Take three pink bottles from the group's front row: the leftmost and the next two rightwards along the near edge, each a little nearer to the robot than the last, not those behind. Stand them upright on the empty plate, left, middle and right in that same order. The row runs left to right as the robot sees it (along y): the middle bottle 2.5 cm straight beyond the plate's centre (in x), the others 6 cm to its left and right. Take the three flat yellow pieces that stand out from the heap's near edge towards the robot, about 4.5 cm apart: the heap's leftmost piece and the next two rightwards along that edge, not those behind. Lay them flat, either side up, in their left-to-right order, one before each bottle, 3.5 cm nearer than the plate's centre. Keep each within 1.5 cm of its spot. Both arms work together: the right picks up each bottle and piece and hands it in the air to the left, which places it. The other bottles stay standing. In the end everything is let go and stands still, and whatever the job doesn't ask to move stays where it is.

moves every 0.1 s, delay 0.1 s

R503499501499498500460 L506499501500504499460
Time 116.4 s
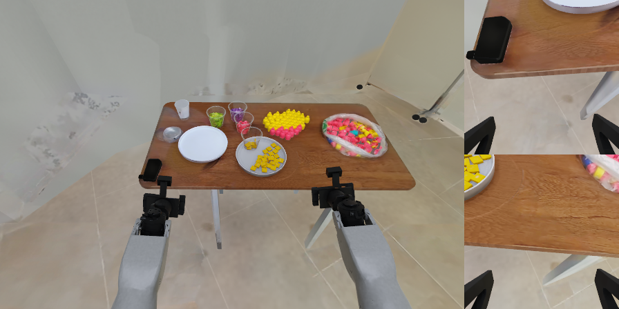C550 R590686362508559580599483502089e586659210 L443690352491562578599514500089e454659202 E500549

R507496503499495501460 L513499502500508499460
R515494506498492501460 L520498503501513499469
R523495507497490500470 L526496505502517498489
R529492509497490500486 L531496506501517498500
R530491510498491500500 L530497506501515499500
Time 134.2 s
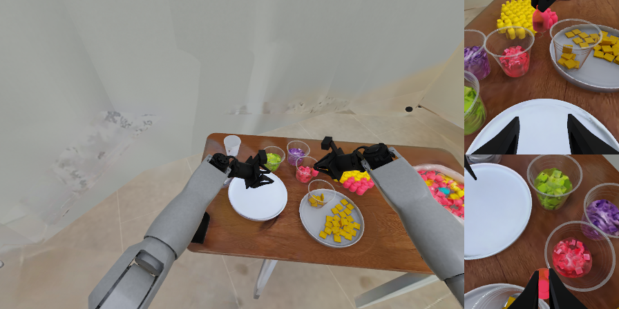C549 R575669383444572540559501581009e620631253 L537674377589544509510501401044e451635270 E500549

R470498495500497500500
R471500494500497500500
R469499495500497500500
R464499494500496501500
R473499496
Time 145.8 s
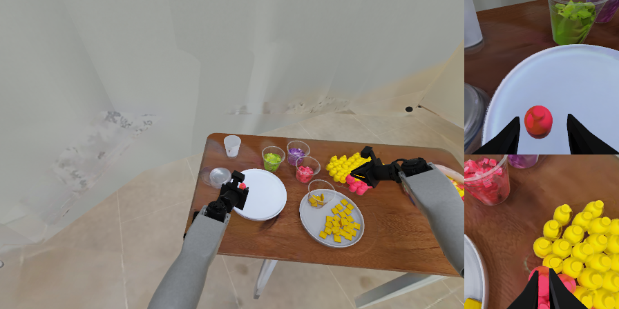C549 R620683389452572549571500570009e626626256 L509694379546545577586500449043e456651234 E500549

R499462498500497500500 L497476496501513500500
R489466499500497500500 L494474497501513501500
R479474497500497500500 L494474497501514501500
R472481496500497500500 L494476497501513500500
R466492493500496500500 L498478498501512500500
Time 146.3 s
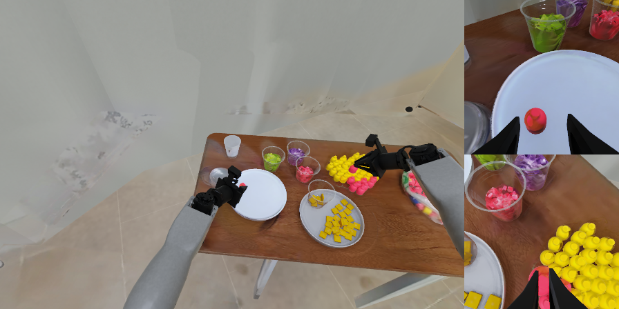C549 R613668388449572547568500574009e629624255 L509685376563545564572499430043e445649238 E500549

R463500493500496500500 L504479498501512500500
R461503493500496500500 L509479497501513500500
R460502493499497500500 L512480500501513500500
R461501494500497500500 L514482502502512500500
R462499495500496500500 L516484503502512500500
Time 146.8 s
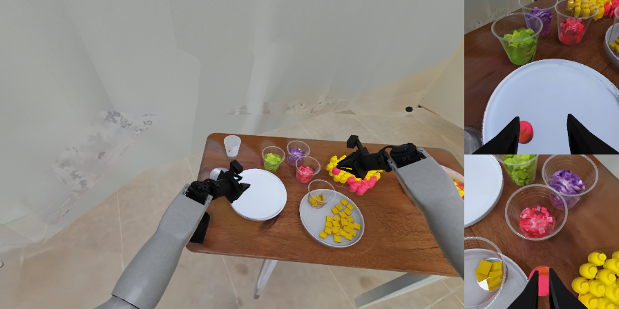C549 R594668385446572543563500578009e626628252 L514677375575545549555500416043e438645245 E500549

R462500494500496500500 L517488502501513500500
R462500494500497500500 L517491502501513501500
R462499495500497500500 L516490504501513500500
R461500494500497500500 L517490505501513500500
R461500494500497500500 L518491505501512500500
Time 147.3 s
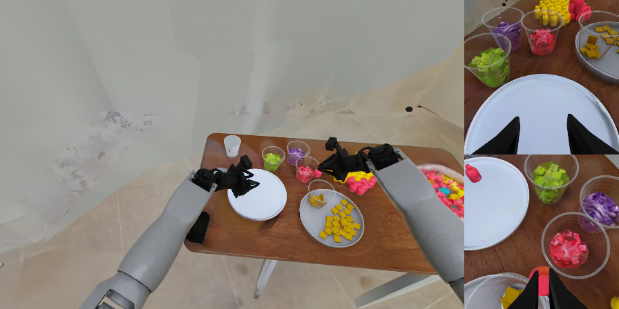C549 R574668381443572540558500582009e621632252 L524675374584545529533499406043e439641257 E500549

R461499495500496501500 L521490504501513500500
R462499495500496500500 L521491502501513500500
R462499495500497500500 L517493504502513500500
R464496496501497500500 L513494504502512500500
R476496498 L508495504501508500500
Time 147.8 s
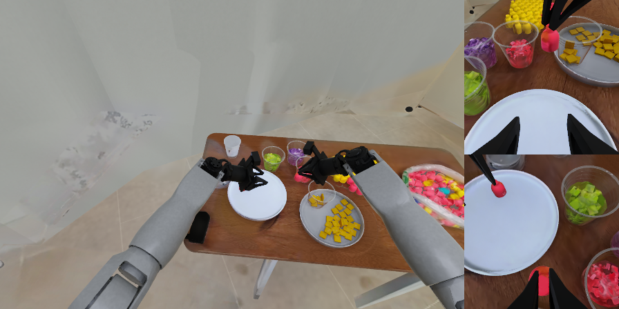C549 R556669378441572536553501585009e615634253 L532673375589545511512500401043e443636266 E500549

R482498499500498500500 L507495503
R484499499 L507496501
R484497500500498500500 L507498499
R485498499 L506498499
R487499499 L505498499
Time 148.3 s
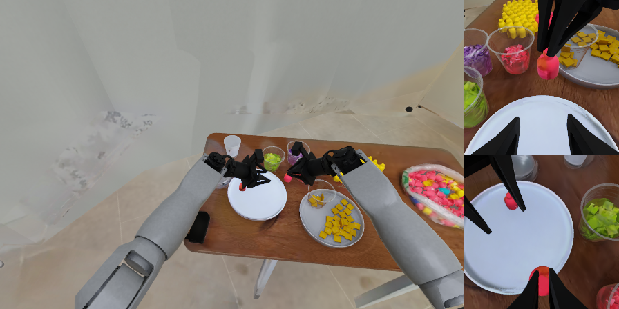C549 R548669377440572534550501586009e612636254 L534673376589545510511500401043e445635270 E500549

R490499499501499500500 L503498499
R492499499 L502498499
R493499499500498500500 L501498500
R492498499 L501498500
R493498500 L501498500
